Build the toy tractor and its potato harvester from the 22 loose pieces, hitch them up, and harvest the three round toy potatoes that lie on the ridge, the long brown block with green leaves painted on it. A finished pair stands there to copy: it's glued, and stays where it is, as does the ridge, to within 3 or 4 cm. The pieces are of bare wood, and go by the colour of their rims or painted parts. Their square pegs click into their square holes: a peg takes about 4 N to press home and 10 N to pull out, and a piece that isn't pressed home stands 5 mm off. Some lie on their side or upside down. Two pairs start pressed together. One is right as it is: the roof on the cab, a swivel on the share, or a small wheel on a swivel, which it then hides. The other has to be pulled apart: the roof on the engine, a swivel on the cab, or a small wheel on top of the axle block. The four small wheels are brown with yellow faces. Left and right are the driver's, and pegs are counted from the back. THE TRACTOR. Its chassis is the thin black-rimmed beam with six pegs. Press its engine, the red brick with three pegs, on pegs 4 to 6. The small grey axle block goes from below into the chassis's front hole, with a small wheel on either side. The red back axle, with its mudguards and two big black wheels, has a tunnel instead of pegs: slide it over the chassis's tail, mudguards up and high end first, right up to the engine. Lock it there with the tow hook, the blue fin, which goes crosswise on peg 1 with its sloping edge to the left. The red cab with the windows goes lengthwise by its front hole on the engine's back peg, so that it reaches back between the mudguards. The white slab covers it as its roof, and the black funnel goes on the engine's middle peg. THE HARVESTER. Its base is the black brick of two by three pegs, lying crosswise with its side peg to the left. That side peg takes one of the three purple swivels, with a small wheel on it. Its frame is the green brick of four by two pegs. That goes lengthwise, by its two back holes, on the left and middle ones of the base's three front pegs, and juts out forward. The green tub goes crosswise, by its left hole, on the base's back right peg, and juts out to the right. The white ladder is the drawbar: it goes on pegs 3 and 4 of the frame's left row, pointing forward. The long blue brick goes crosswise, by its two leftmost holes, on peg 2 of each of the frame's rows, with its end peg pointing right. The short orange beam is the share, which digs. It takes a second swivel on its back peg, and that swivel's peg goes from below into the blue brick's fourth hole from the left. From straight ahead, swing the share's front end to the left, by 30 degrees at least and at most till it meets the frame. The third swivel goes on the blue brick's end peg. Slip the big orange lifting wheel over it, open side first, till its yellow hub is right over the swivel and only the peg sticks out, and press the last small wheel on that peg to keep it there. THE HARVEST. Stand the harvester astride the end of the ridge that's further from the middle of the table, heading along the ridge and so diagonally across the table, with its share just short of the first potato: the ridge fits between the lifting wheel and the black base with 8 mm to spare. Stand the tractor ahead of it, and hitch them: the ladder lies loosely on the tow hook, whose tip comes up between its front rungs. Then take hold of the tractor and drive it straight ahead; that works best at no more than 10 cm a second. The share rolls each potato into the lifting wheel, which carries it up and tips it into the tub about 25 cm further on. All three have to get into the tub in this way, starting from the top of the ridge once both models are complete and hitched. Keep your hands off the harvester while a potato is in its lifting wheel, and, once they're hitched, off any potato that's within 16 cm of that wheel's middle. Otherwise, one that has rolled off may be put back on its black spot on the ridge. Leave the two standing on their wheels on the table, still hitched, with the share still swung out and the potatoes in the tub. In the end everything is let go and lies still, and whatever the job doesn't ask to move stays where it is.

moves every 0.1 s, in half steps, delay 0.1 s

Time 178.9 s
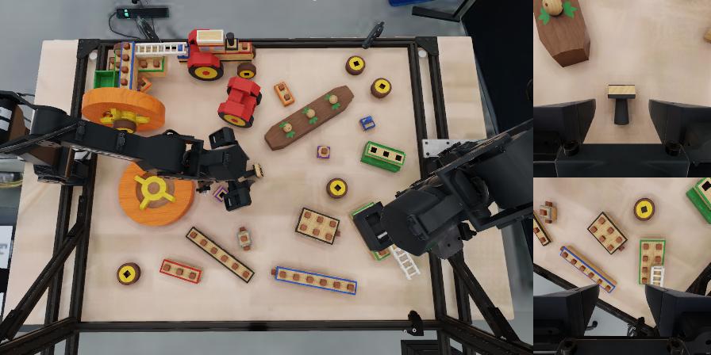C579 R550643258485598490588518544051 L488693290554583513525499403054

hold
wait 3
L504504501
L506512502
L510512503
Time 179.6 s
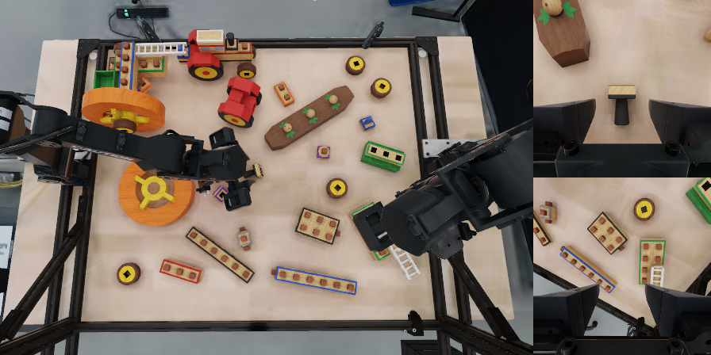C579 R550643258485598490588518544051 L489693290554583514525499403054

L510512503
L508510502
L506510500499498502500
L506508502
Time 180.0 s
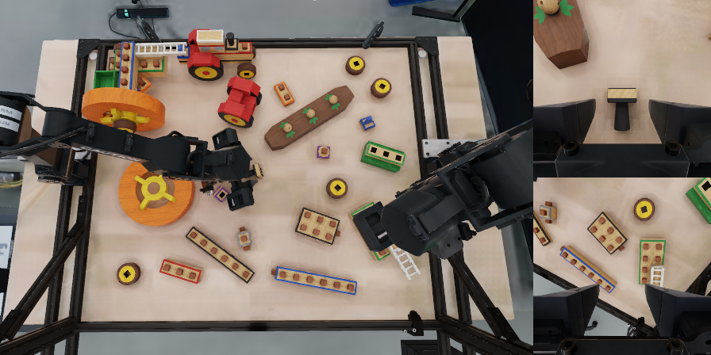C579 R550643258485598490588518544051 L490695290554583514525500403054

L506506500
L504508501
L506506502
L506508502
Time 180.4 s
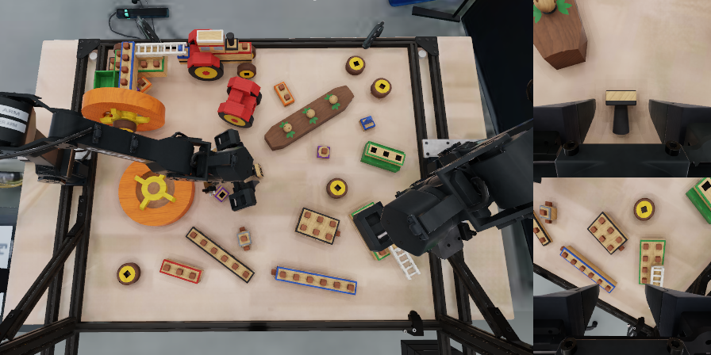C579 R550643258485598490588518544051 L491697290554583514526500403054

L506508502
L506508502
L506508502
L506508502
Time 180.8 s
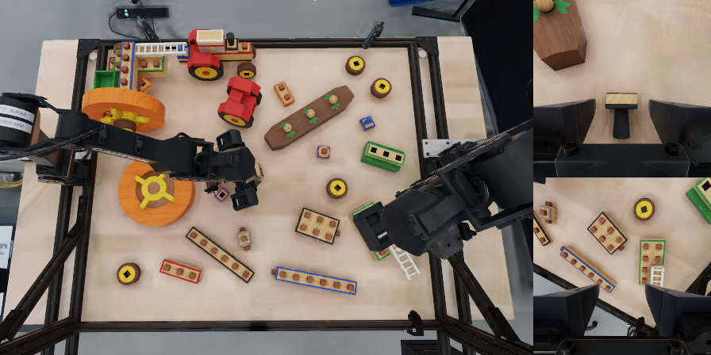C579 R550643258485598490588518544051 L492698291554583514526500403054

L506508502
L506506502
L504504499500500500460
L500502500500500500460
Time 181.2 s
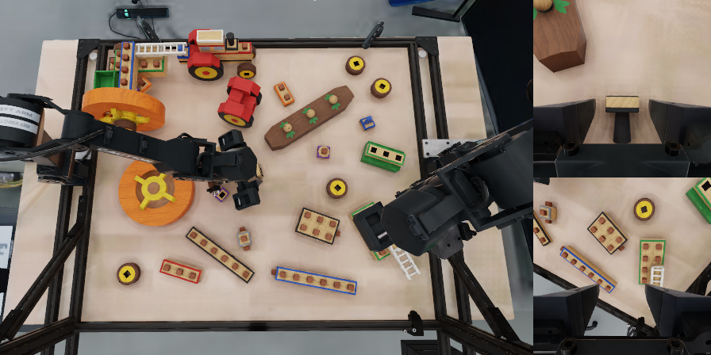C579 R550643258485598490588518544051 L493700291554583514526500404049

L500500500500500500460
L500500500500500500470
L501500498500500500470
L500500500500500500470
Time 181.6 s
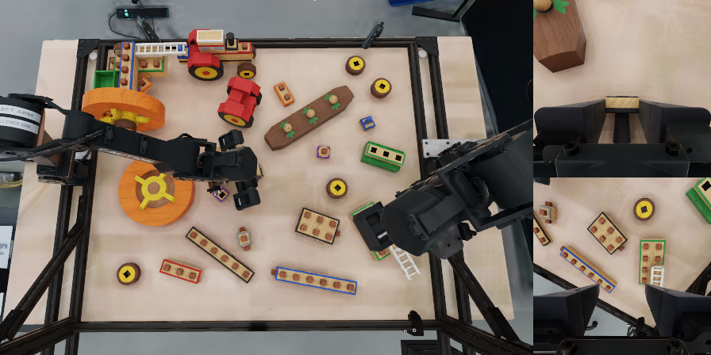C579 R550643258485598490588518544051 L493700291554583514526500404031

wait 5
L502468494499498498490
L501436488495494496490
L506418473486484490490
L504418459481476488490
L501422452477474485490
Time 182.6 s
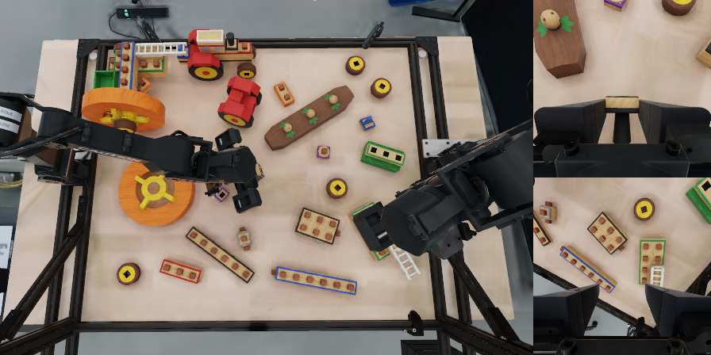C579 R550643258485598490588518544051 L494688287556582514533493406031

L499424454477474485490
L497428453475474486490
L494428457475474486490
L490430457473474486490
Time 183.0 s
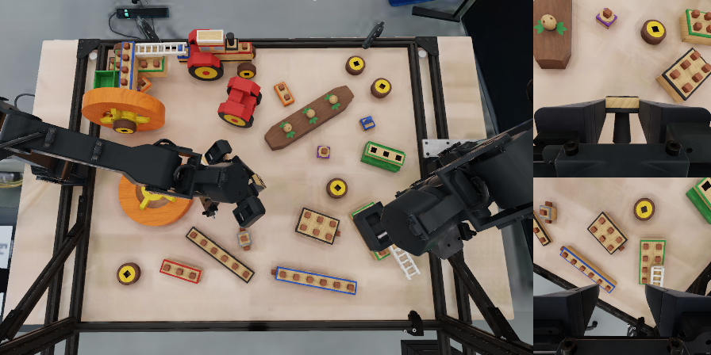C579 R550643258485598490588518544051 L494673278561578512548476416031

L485430458473474486490
L483430459473476486490
L482432461472476488490
L478432462470478487490
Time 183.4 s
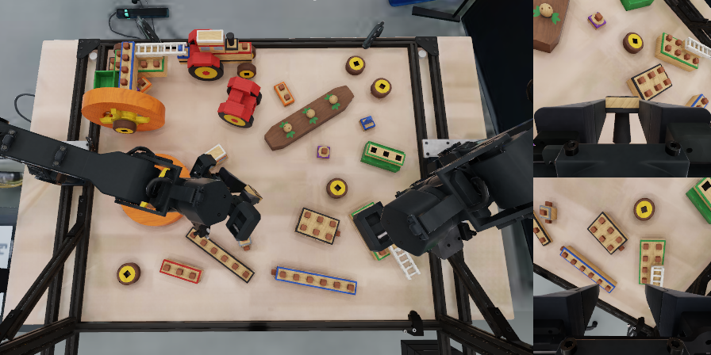C579 R550643258485598490588518544051 L491658268567574510559455433031

L475432464470476487490
L475440470472478490490
L474444474476482491490
L485468487487490494490
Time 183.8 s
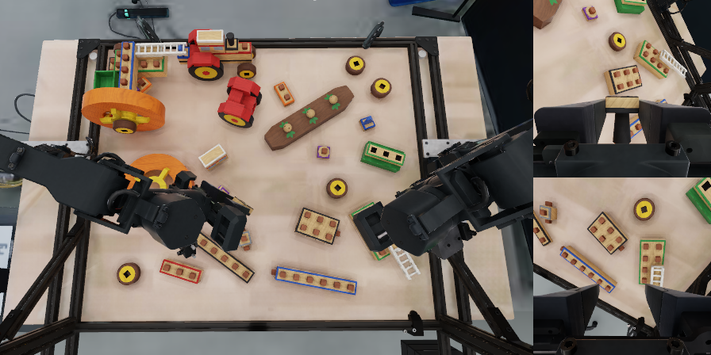C579 R550643258485598490588518544051 L486647262570571507564441451031

L495488496495496496490
hold
hold
hold
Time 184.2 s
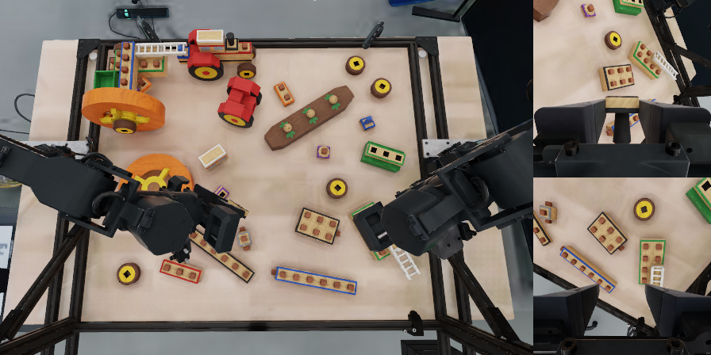C579 R550643258485598490588518544051 L485644261572569507564438455031

L501502498
L502506494496498499490
L501512488492494498490
L502520480487490496490
L504526472483488495490
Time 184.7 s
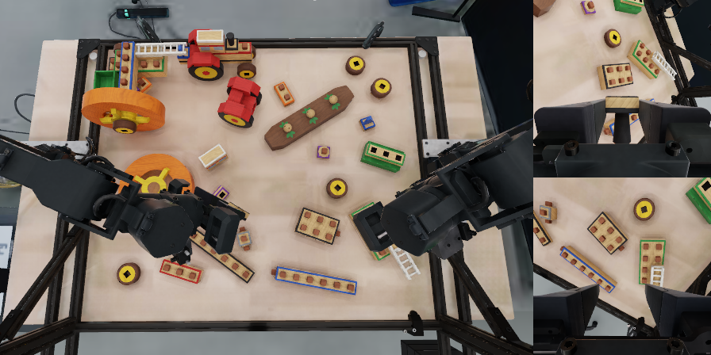C579 R550643258485598490588518544051 L485646260572569506564436459031

L501530467477486493490
L500536465475484493490
L497540460471484492490
L494544457467482490490
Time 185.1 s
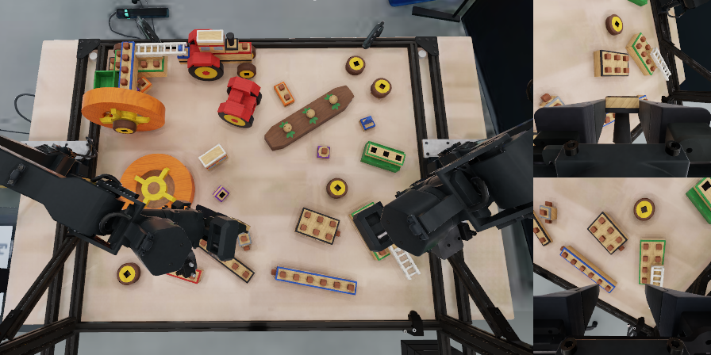C579 R550643258485598490588518544051 L485652253575566504565428476031

L490548455463480491490
L484548454460480493490
L478550454459480492490
L474550453455478491490
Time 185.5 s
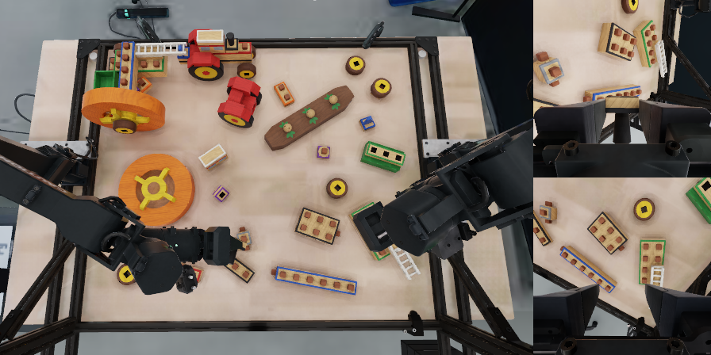C579 R550643258485598490588518544051 L483661244579561499561421504031

L469550456452478492490
L466550459452480494490
L461550463450480494490
L456548466449480496490
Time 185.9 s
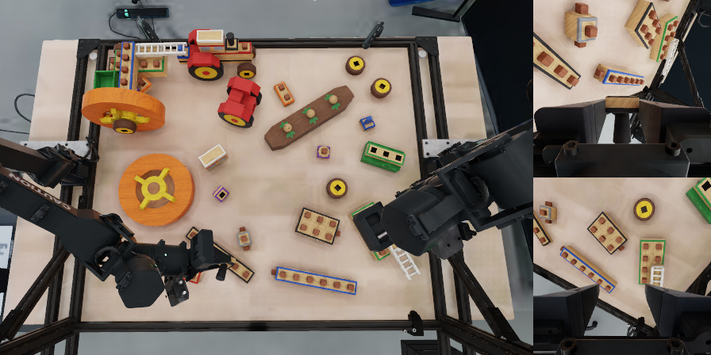C579 R550643258485598490588518544051 L476671236583556492554425538031

L453544469449482497490
L453540476449482497490
L449538481450484500490
L450534485450484500490
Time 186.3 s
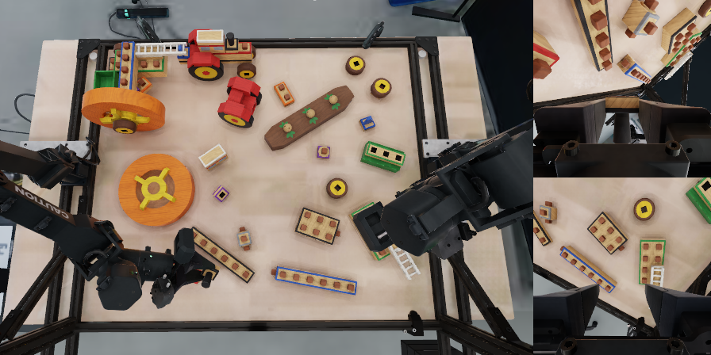C579 R550643258485598490588518544051 L467679230586550486545442568031

L451530490452486500490
L454526495454486501490
L455522497458488502490
L459518498460490503490
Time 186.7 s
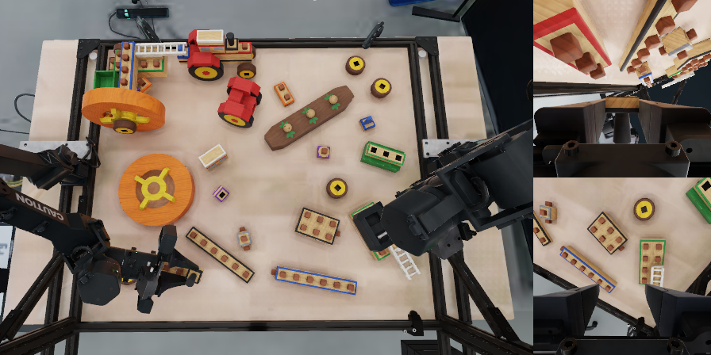C579 R550643258485598490588518544051 L457685228587544480537468587031

L462516501463492504490
L466514503468494503490
L472510504474494503490
L478506504479496502490
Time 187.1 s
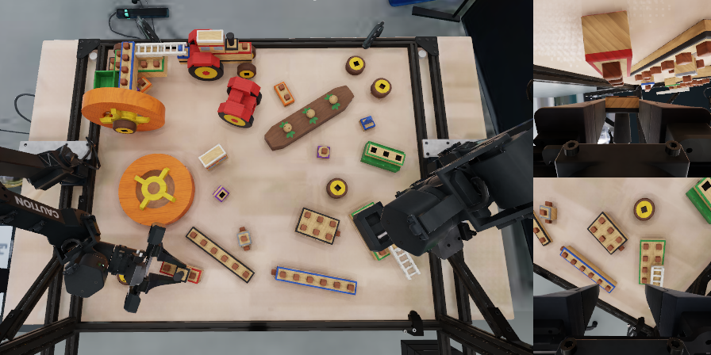C579 R550643258485598490588518544051 L450687229588541475532491594031

L484506504485496502490
L491504502491498502490
L496502499
hold
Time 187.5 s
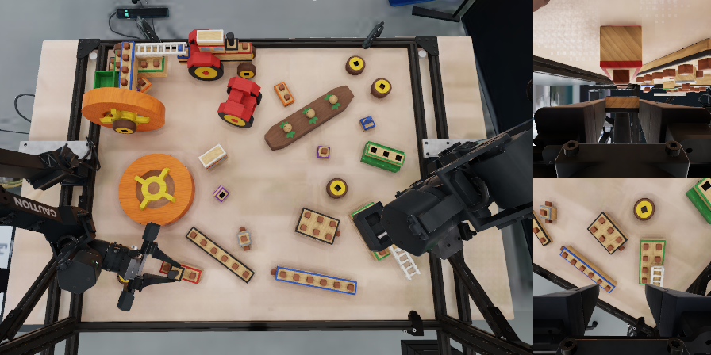C579 R550643258485598490588518544051 L447688229588539473530500596031

hold
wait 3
L500504500
L501506498499500498490
L500510500497498497490
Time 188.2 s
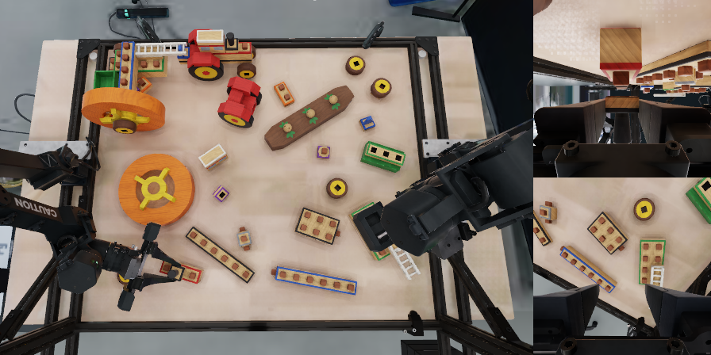C579 R550643258485598490588518544051 L447688229588539473530500596031

L500510500
L500510500
L500510500
L500506500
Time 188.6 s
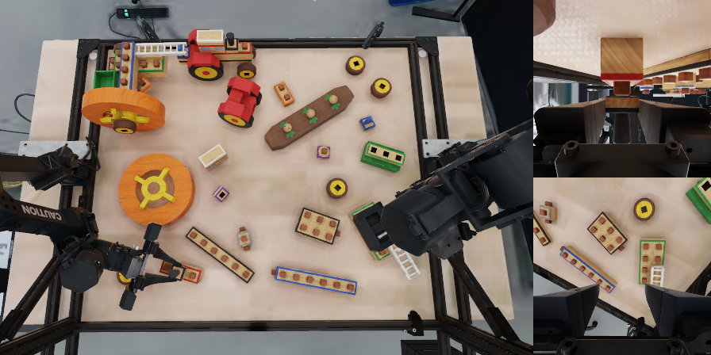C579 R550643258485598490588518544051 L447690229589537473529501596031

L499506502
L499506504502500501490
L499504502
hold
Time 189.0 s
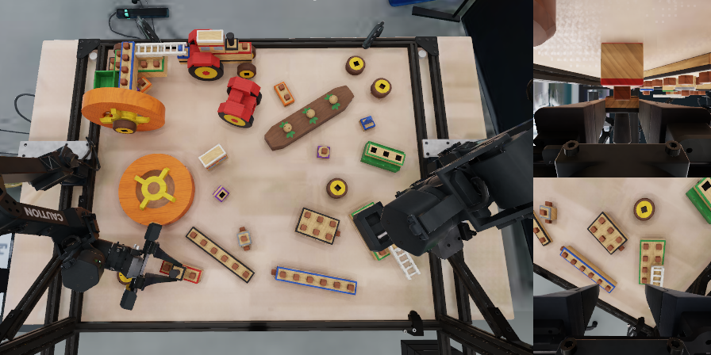C579 R550643258485598490588518544051 L447691229589538473529501596031

hold
hold
L499504502
L499508502
L499508502
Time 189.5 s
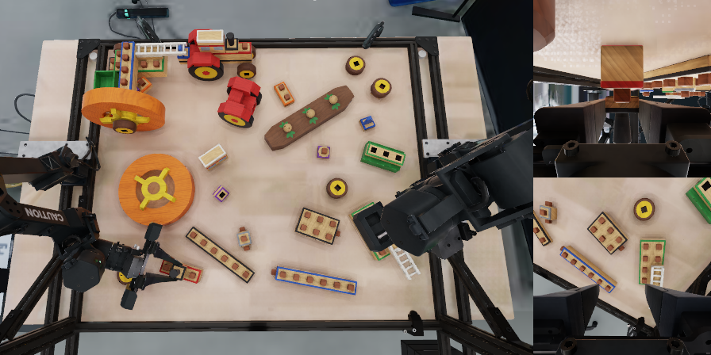C579 R550643258485598490588518544051 L447692229589538473529500596031

L499508502
L498510501501500502490
L498510501
L499510502
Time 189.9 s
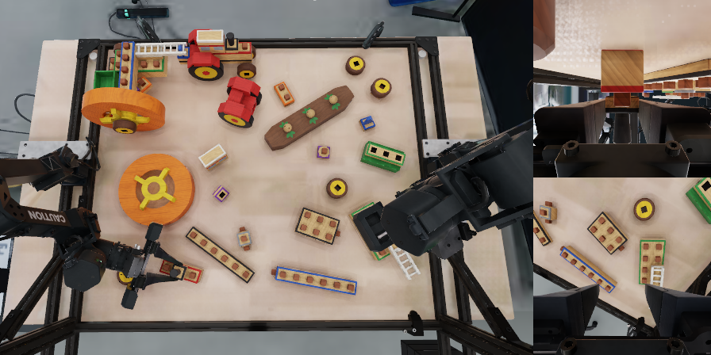C579 R550643258485598490588518544051 L447692229589538473529501596031

L499512502
L499510502502500501490
L498508501
L498506501
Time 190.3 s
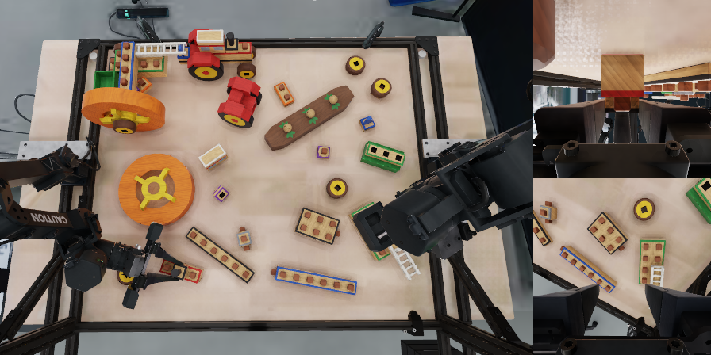C579 R550643258485598490588518544051 L447693229589537473528501596031

L498506501
L498506501
L498506501
L499506504
L498504501
L499506502
L498506501
L498506501
L500498500
L502490499498500499490
L501494498
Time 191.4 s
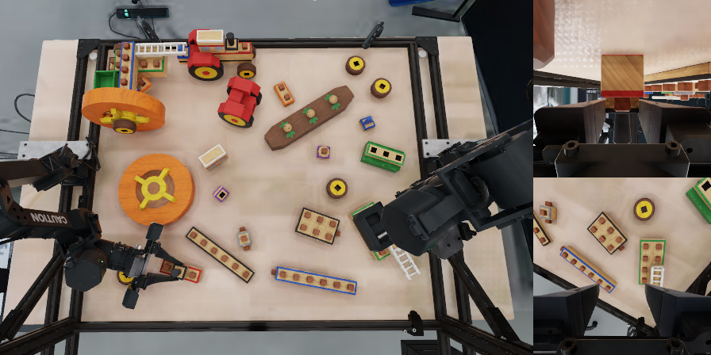C579 R550643258485598490588518544051 L447693229589537474528500596031

hold
hold
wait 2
L499502502
L500504500
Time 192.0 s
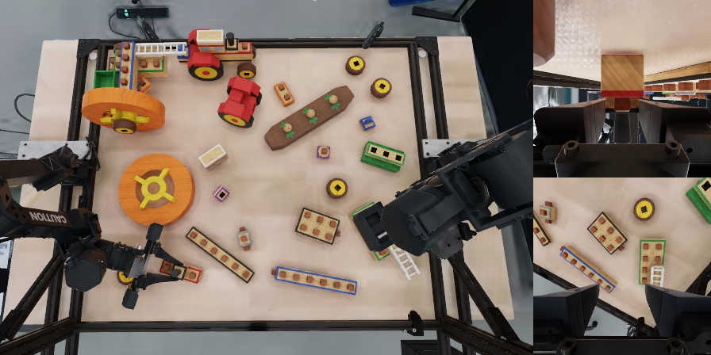C579 R550643258485598490588518544051 L447693229589538473529501596031

L500504500500500500521
L500502500500500500521
L499504502502500501518
L500502500
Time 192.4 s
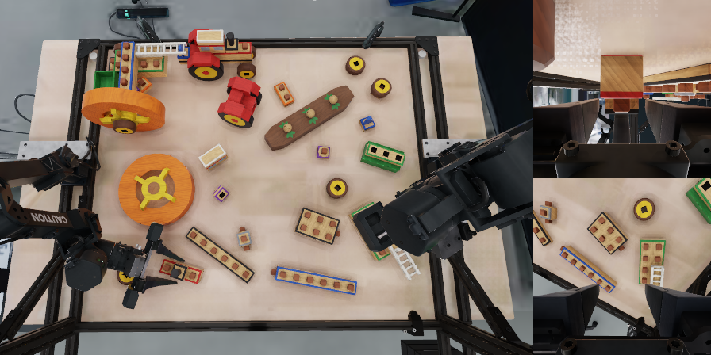C579 R550643258485598490588518544051 L447693229589538473529501596048

hold
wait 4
L475484507500498500505
L452468515501498502505
L482440518504492507500
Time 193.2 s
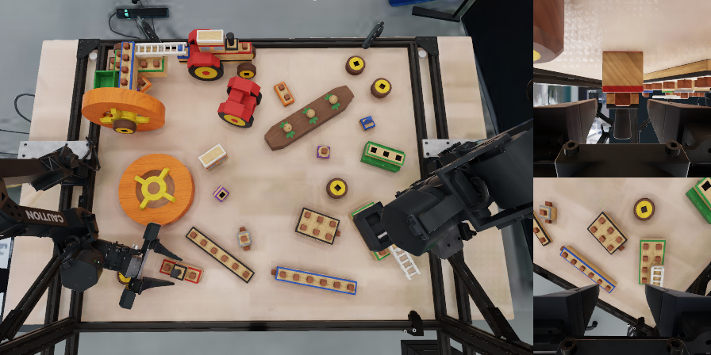C579 R550643258485598490588518544051 L444691229589538473528500596053

L527416516507488512500
L536414519507488512500
L526424526505490510500
L511458518503494505500
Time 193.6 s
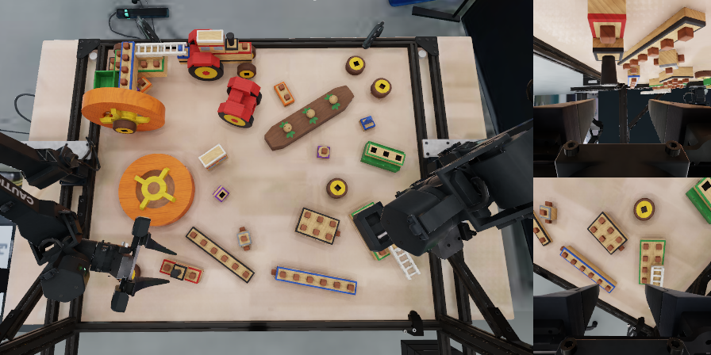C579 R550643258485598490588518544051 L447676233588545482521498598054

L504486507
hold
hold
hold
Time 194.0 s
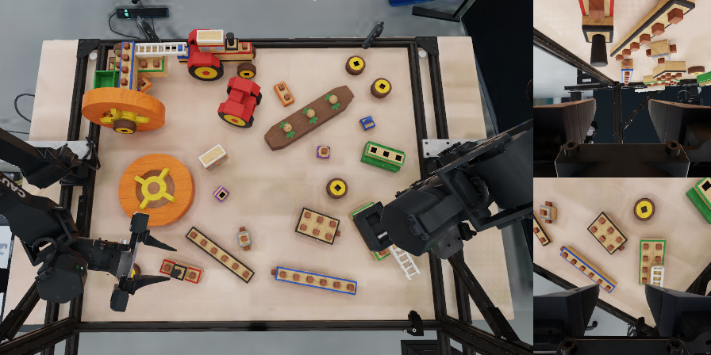C579 R550643258485598490588518544051 L448673235587546484519498598054

L503500503499500502500
L518506516502494507500
L537514532504488514500
L552522551506480523500
L561528570506474529500
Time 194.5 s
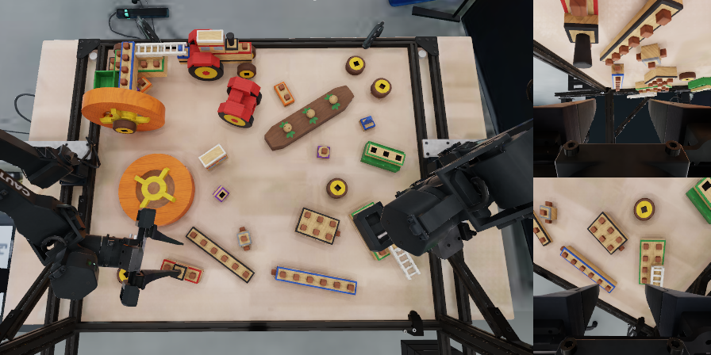C579 R550643258485598490588518544051 L453675239585552490514497599054

L565530592504468535500
L560534609501464540500
L549532623496460543500
L536530632491458543500
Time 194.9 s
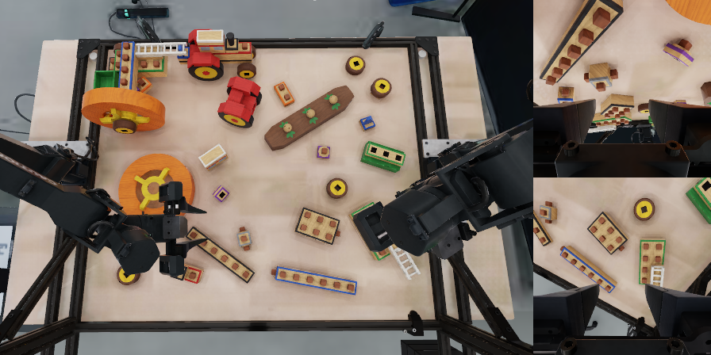C579 R550643258485598490588518544051 L466682261566574511487496599054

L521526633488456542500
L506520629484456539500
L494516619481456536500
L484512604480460532500
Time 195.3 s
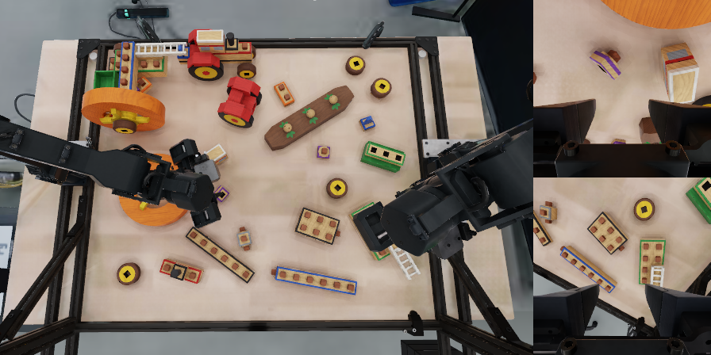C579 R550643258485598490588518544051 L468685284541589519462498592054

L482508584482466526500
L483502559486476519500
L488502534491484510500
L496500513495494503500
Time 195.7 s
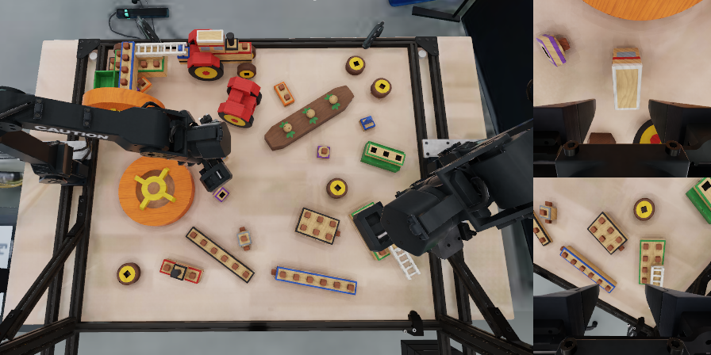C579 R550643258485598490588518544051 L465686299522596516443500582054

hold
hold
hold
hold
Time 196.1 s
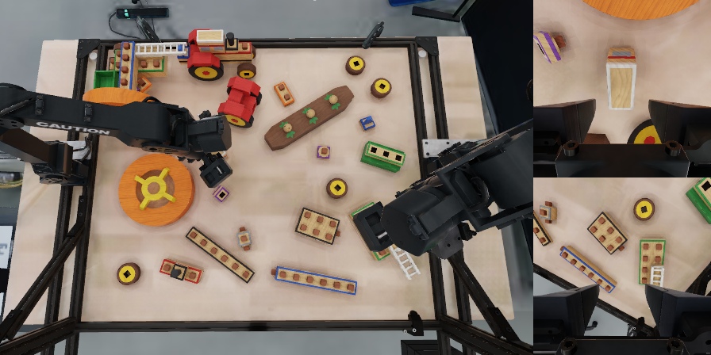C579 R550643258485598490588518544051 L464687300521597515441501581054

L504512501
L507520504
L505526504
L503522505
L503520503
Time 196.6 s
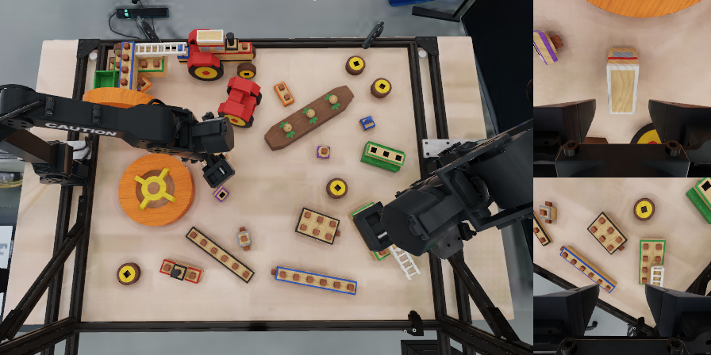C579 R550643258485598490588518544051 L466690300521597515441501581054

L503518503
L502514501
L501514502
L501512502
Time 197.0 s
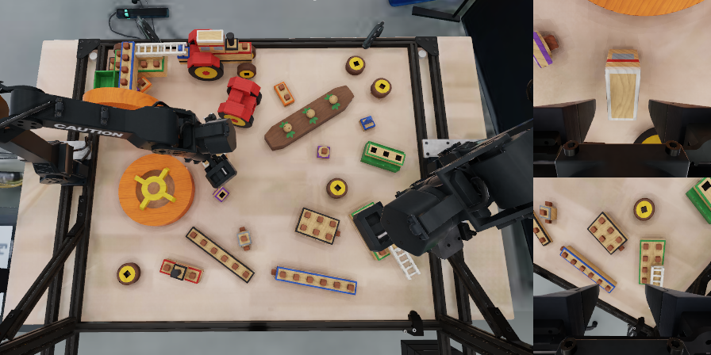C579 R550643258485598490588518544051 L466693301521597515441501581054

L501512502
L502512501
L502512501
L501510502
